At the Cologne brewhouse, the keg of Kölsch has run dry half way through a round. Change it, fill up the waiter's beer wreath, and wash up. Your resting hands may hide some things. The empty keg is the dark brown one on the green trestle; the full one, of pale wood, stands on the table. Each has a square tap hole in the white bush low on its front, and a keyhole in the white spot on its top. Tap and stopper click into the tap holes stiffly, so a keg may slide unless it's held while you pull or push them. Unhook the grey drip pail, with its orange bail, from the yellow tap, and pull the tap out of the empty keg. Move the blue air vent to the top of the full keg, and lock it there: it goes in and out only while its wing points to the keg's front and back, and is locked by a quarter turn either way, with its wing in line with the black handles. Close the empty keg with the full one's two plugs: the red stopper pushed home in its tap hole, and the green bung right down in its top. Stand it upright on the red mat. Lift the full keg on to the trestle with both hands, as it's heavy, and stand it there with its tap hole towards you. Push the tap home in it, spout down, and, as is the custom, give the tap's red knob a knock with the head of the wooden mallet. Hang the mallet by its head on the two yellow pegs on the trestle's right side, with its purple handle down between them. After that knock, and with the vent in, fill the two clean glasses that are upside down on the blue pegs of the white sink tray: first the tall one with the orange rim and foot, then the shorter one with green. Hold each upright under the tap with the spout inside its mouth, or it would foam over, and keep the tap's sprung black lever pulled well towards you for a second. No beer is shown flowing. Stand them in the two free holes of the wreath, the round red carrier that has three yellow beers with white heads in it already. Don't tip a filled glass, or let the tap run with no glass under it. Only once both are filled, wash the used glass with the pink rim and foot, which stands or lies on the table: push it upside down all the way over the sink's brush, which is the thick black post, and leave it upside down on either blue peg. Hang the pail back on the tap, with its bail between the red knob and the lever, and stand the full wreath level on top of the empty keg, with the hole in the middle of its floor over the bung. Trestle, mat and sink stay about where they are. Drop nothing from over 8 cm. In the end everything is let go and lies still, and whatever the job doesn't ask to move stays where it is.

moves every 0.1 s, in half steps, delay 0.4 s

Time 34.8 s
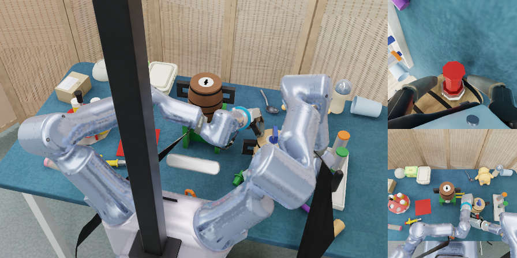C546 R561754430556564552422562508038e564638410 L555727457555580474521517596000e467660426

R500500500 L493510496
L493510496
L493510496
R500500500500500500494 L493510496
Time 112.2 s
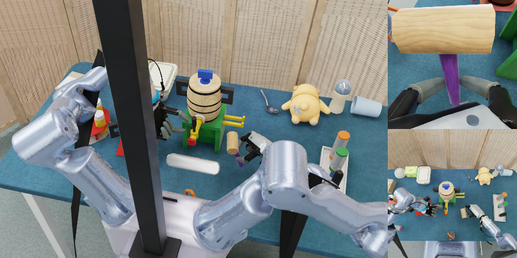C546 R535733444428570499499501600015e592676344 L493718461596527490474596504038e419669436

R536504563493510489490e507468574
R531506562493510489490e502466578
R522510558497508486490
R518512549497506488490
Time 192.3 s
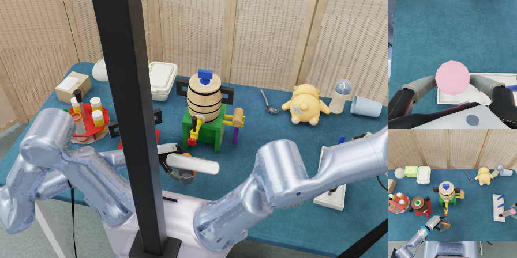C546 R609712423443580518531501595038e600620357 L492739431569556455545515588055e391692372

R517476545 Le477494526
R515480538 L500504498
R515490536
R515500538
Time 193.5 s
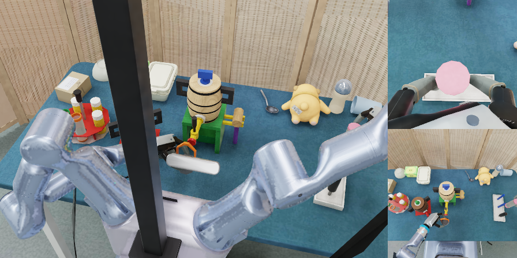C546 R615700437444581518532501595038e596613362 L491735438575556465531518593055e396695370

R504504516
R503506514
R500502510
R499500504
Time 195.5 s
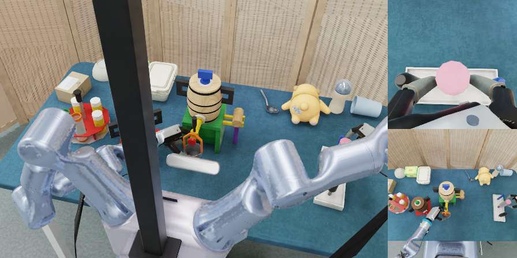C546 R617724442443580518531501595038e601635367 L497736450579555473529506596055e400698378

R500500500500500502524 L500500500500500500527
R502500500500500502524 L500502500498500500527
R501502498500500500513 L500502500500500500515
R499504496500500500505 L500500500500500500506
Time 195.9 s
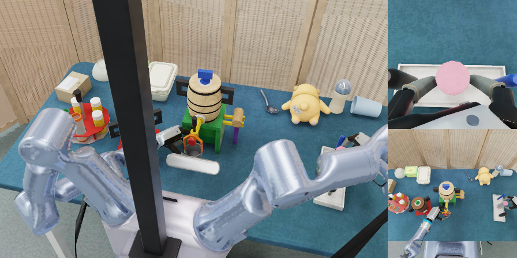C546 R616733442443580518531501595038e601644368 L497737451580555476528500596055e403699375

R515482492 L483488506
R530460489 L467478510
R535452481 L454462515505502505476
R527456477 L448454516509502510476
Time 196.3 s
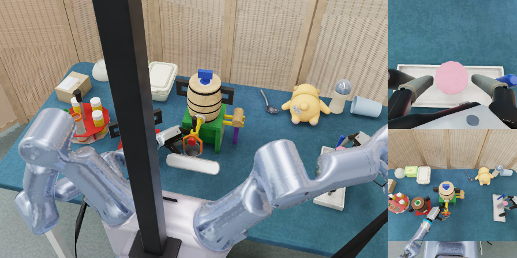C546 R617732442442580518531501595049e601644368 L497738451580555476528501596068e402698375

R518462473 L446448515511502512488
R512474481 L463468511508502508500
R509464467 L449462518509502512500e444452532
R506450447 L428446525512504518500e424426543
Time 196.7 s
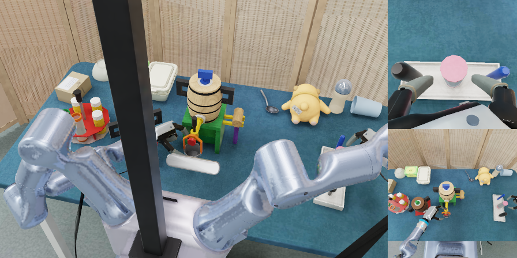C546 R621726440442579519531500595049e602640366 L491732453579557477529500596057e395695378

R512442438 L425448530515504519500
R511444442 L439464527510502514500
R507460459 L463480517506502509500
R506480480 L460478520506502509500
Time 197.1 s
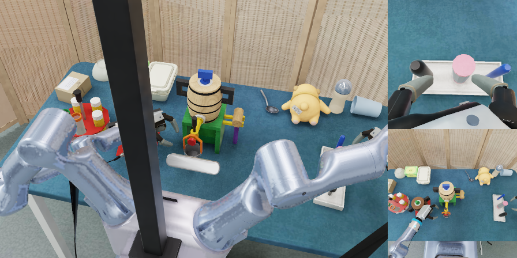C546 R622719434441579519531501595049e602634363 L481723456574564479531496595050e384687383

R501494496 L450474524507502511500
L438474535507502513500
L440478535505502513500
L439482537505500513500
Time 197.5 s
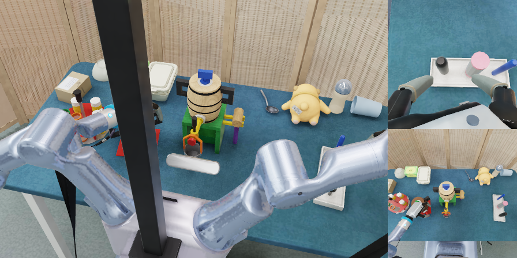C546 R624710425442579519531500595049e601625358 L469717460567572482533493594050e374675387

L439484537505500513500
L439488537505500513500
L437490540505500513500
L440492541503500514500
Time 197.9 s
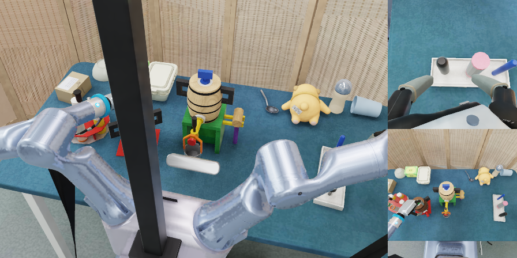C546 R623710425442579519531500595049e601625358 L458713466561578484534492594050e369663390

L440494543503498514500
L442496543503498512500
L442500541503498512500
L442500543503498512500
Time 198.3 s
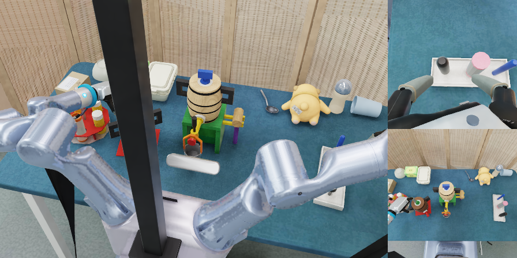C546 R624710425442579519531501595049e601625358 L445711474553584487535493593050e366653391

L444502542501498512500
L444504540501498514500
L443504538501498514500
L443504538501498514500
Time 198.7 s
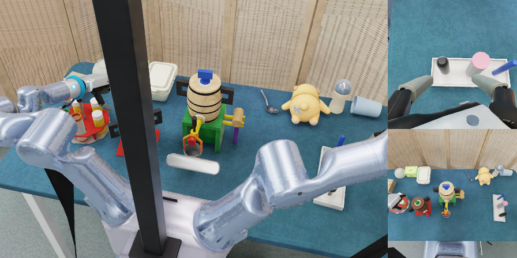C546 R624710424442579519531501595049e601625358 L433711482546588489534494594050e366646394

L442504541501496514500
L443504538503496514500
L441502537503496514500
L446502533501498514500
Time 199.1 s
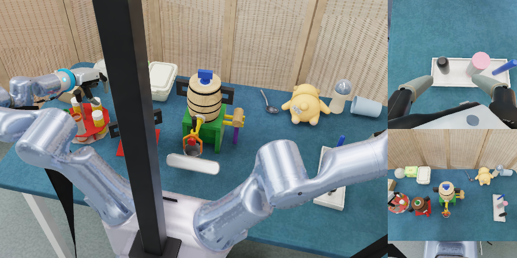C546 R624710424442579519531501595049e601625358 L421712490537592491532497595050e366642398

L454498530501498512500
L464498523502498510500
L480498513e500504502
L484498510501500504500
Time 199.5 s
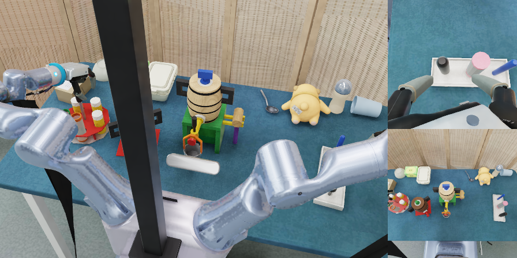C546 R624710424442579519531501595049e601625358 L409713497528596493529498596050e367640402

L482498510502502508500
L480496513503498505500
L488498509501500504500
L486496510501500504500
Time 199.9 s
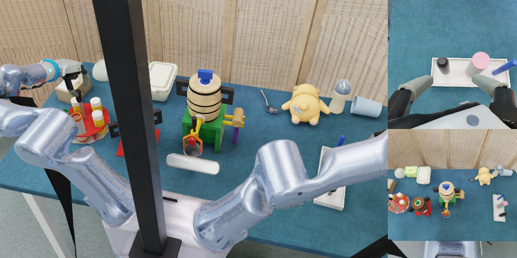C546 R624710424442579519531501595049e601625358 L402713501523597494528500596050e368638404

L488496509501500504500
L487498507501500504500
L487498507501498504500
L493498506
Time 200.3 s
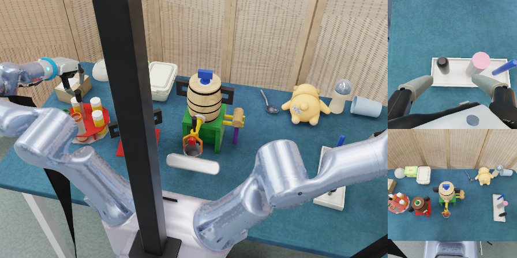C546 R624710424442579519531501595049e601625358 L399713503520598495528500596050e368638404

L499498504
hold
hold
hold
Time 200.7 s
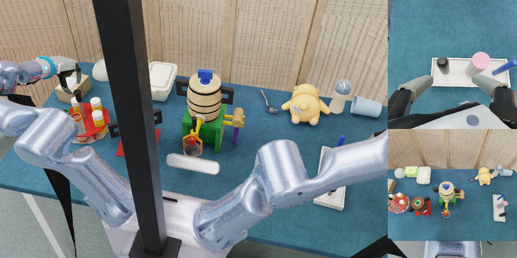C546 R624710424442579519531501595049e601625358 L396713504518598495527500596050e369638405

L502516500
L506534499
L510544498
L508542498
L504528499
L502516500
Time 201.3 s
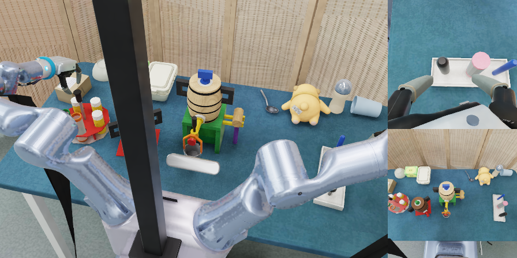C546 R624710424442579519531501595049e601625358 L396715504517598495527500596050e369639405

L500506502502500500461
L500502502502500500461
L500500500500500500487
L498500500500500500494
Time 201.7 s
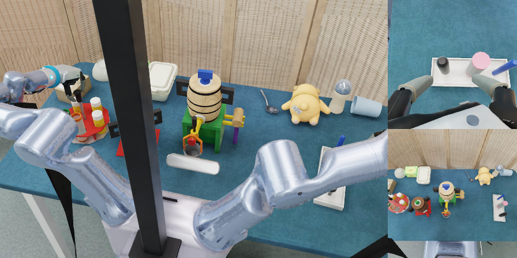C546 R624710424442579519531501595049e601625358 L398722503517598495527500596050e369646405

L498500499500500500494
L498500500500500500494
L500484500
L500468500
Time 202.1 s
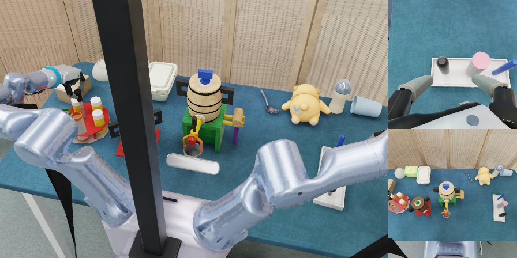C546 R624710424442579519531501595049e601625358 L398722504517598496527499596021e369647405

L502438500500502500490
L504416499502504500490
L512406497502508500490
L517408494501508498490
L519408493502508500490
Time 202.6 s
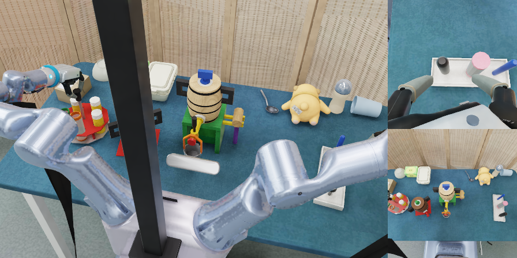C546 R624710424442579519531501595049e601625358 L398719503517598494527501596021e369643405

L523410494502508500490
L531412493501508498490
L539414491501508498490
L546418487501508498490
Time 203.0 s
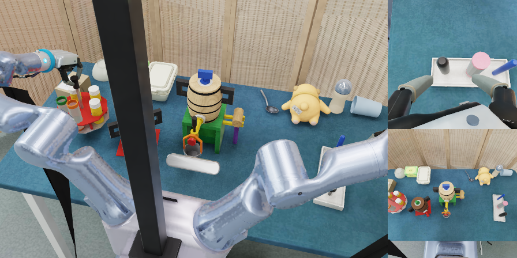C546 R624710424442579519531501595049e601625358 L400703501517598493532501595021e369629404

L550422486501508498490
L558430484501508498490
L562440483502508500490
L566452484502508500490
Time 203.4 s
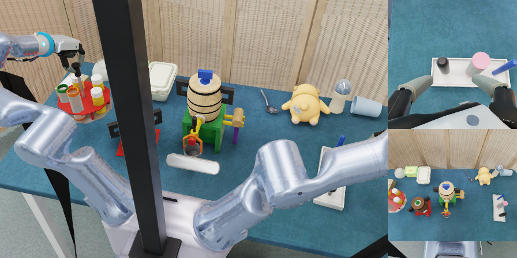C546 R624710424442579519531501595049e601625358 L406688498518598491537502593021e372616401

L567458486504508499490
L566468484504508499490
L568476484504508499490
L570484483504506499490
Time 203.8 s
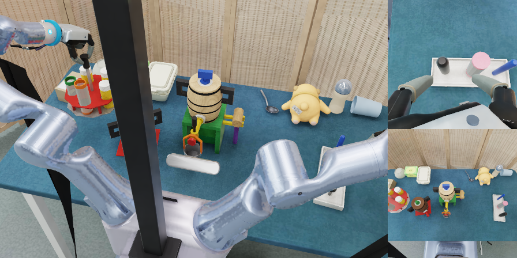C546 R624710424442579519531501595050e601625358 L416677493518598489542502591021e377606399

L568490484504506499490
L560498484
L551500488502504501490
L541500492
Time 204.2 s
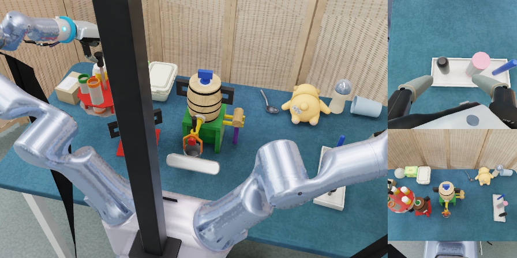C546 R624710424442579519531501595050e601625358 L429673489517598489547501588021e381601398

L525496500
L521496501
L520498499504500499490
L524498496
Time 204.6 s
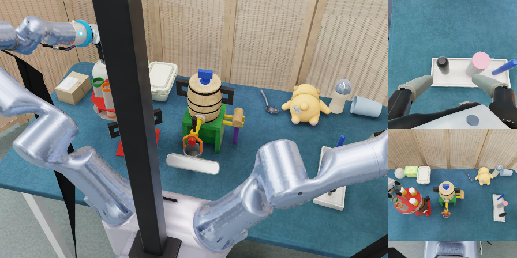C546 R624710424442579519531501595050e601625358 L440675485516598489550501587021e384598400

L520498499
L517496502502502500490
L516496500
L516498500
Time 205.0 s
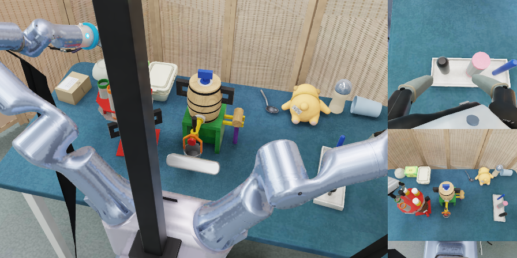C546 R624710424442579519531501595050e601625358 L444676484515598490551501586021e386597401

L516498500
L511494502
L505492505
L501492506
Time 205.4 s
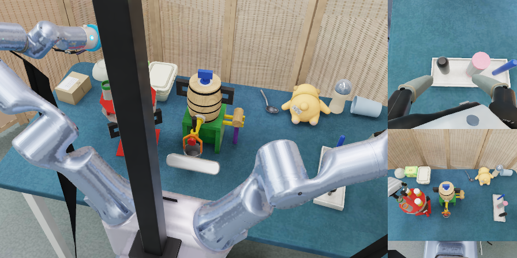C546 R624710424442579519531501595050e601625358 L447676483515598490552501586021e387596402

L501492506
L503492505
L503492505
L501494504
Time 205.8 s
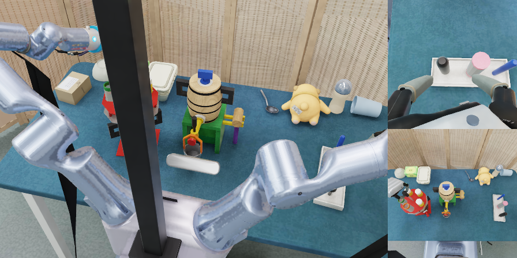C546 R624710424442579519531501595050e601625358 L448677482515598490552501586021e387596403

L499496502
hold
hold
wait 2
L500512502504502499490
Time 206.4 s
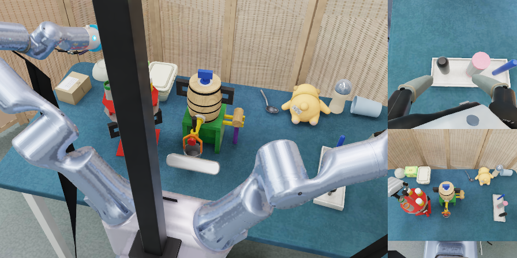C546 R624710424442579519531501595050e601625358 L448676483516598490551500586021e387597403

L499526502505502497490
L498536499
L499536496
L501532498
L497534497
L499530496
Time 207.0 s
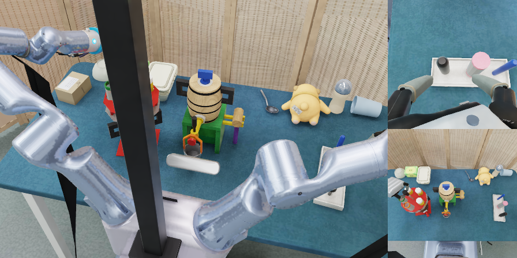C546 R624710424442579519531501595050e601625358 L448679484517598493552497585021e384600404

L499526496
L500514498
L501508498
L500506498499502502537
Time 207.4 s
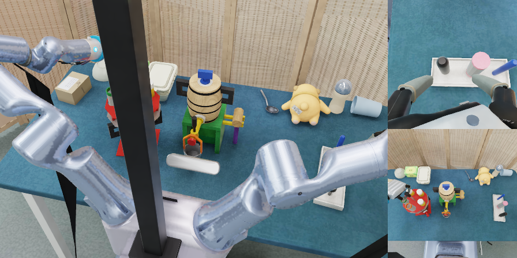C546 R624710424442579519531501595050e601625358 L448684484517598493552497585021e382605407

L501504498498502500537
L501502496500500500522
L500508490498500500506
L495482495
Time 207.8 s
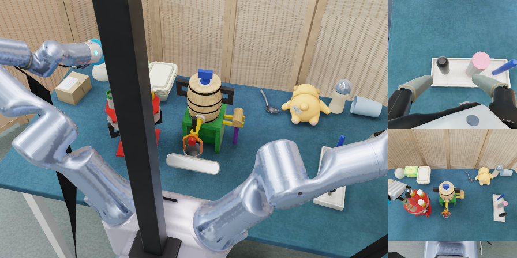C546 R624710424442579519531501595050e601625358 L448687484517598493552497585023e381607408

L490452500
L475442491
L463450476
L454470462
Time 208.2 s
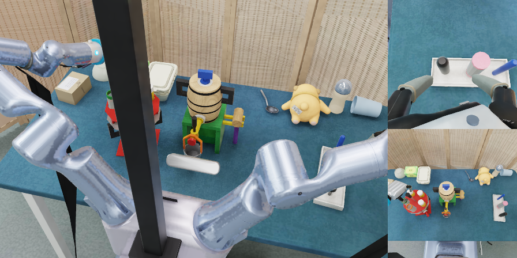C546 R624710424442579519531501595050e601625358 L449686484517598493552497585045e381606408

L452480456
L455488457
L461490464
L468492471
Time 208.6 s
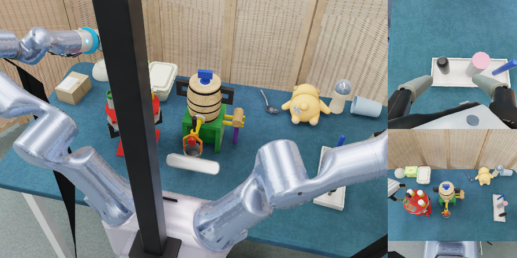C546 R624710424442579519531501595050e601625358 L445676482518598493552497585045e382600399

L481498482
L486498485
L488496484
L486496485
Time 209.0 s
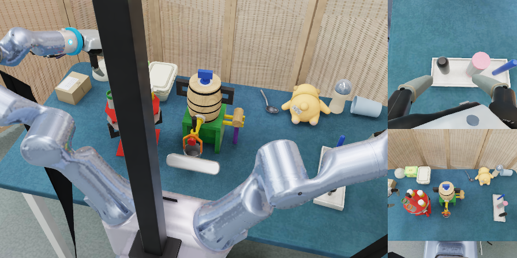C546 R624710424442579519531501595050e601625358 L436671474517598493552497585045e378600386

L489498486
L489498488
L489498488
L489498488
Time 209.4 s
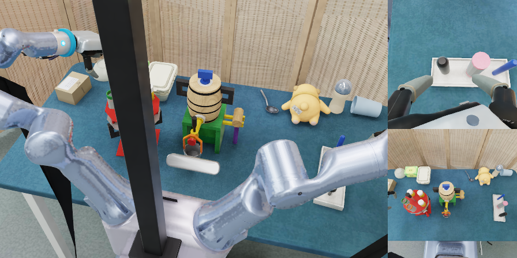C546 R624710424442579519531501595050e601625358 L433670471517598493552497585045e377601381

L491498490
L497500495
hold
hold
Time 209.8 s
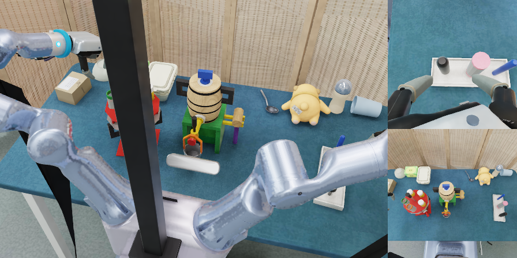C546 R624710424442579519531501595050e601625358 L431670469517598493552497585045e377601378

hold
hold
hold
hold
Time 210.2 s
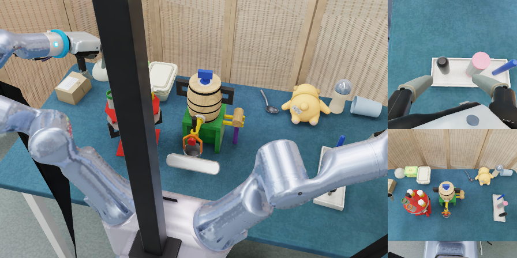C546 R624710424442579519531501595050e601625358 L430669468517598493552497585045e377602376

hold
hold
hold
hold
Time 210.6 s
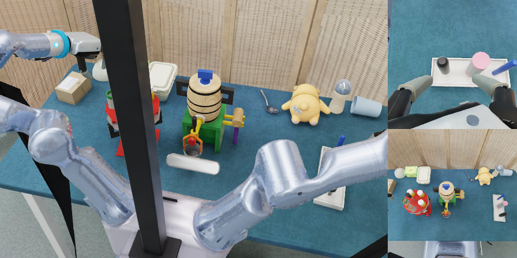C546 R624710424442579519531501595050e601625358 L430669468517598493552497585045e377602376

hold
hold
hold
hold
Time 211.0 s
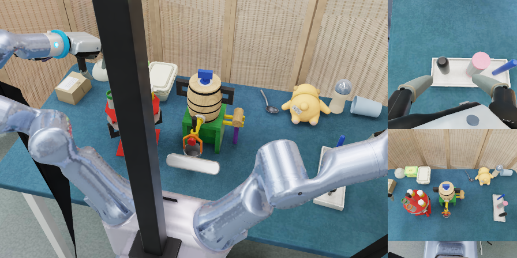C546 R624710424442579519531501595050e601625358 L430669468517598493552497585045e377602376

done
